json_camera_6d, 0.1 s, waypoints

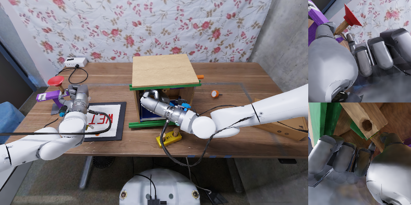R -21 -79 611, -15 -94 30, 99 -13 8, 14, tips -54 -152 226, -54 -174 228, -20 -142 134, -1 -145 130, 17 -145 120. L -417 -43 663, -91 -40 8, 38 -75 54, 31, tips -76 147 216, -76 188 216, -35 150 115, -16 152 116, 7 157 113. Camera 609, -1 -68 -74
{"right": {"position": [-0.021, -0.079, 0.611], "rotation": [0.041, -0.312, -0.949, 0.988, -0.126, 0.084], "gripper": 0.014, "thumb": [-0.054, -0.152, 0.226], "index": [-0.054, -0.174, 0.228], "middle": [-0.020, -0.142, 0.134], "ring": [-0.001, -0.145, 0.130], "little": [0.017, -0.145, 0.120]}, "left": {"position": [-0.417, -0.043, 0.663], "rotation": [0.158, -0.527, -0.835, 0.377, -0.750, 0.544], "gripper": 0.031, "thumb": [-0.076, 0.147, 0.216], "index": [-0.076, 0.188, 0.216], "middle": [-0.035, 0.150, 0.115], "ring": [-0.016, 0.152, 0.116], "little": [0.007, 0.157, 0.113]}}

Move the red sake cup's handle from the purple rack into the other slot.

{"right": {"position": [-0.022, -0.079, 0.610], "rotation": [0.042, -0.315, -0.948, 0.988, -0.127, 0.086], "gripper": 0.000, "thumb": [-0.054, -0.152, 0.226], "index": [-0.054, -0.174, 0.228], "middle": [-0.020, -0.142, 0.134], "ring": [-0.001, -0.145, 0.130], "little": [0.017, -0.145, 0.120]}, "left": {"position": [-0.421, -0.046, 0.671], "rotation": [0.247, -0.493, -0.834, 0.461, -0.697, 0.549], "gripper": 0.033, "thumb": [-0.076, 0.148, 0.215], "index": [-0.076, 0.187, 0.216], "middle": [-0.035, 0.150, 0.115], "ring": [-0.016, 0.152, 0.116], "little": [0.007, 0.157, 0.113]}}
